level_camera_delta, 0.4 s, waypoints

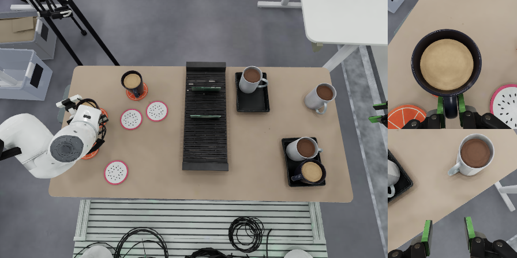R 598 656 250, -33 92 20, 51 0 86, 42. L -409 777 265, -26 83 49, 88 -1 48, 16. Camera 855, -1 96 29, 100 2 0

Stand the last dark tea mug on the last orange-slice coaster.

R500500500500500500501 L501500499500500501526
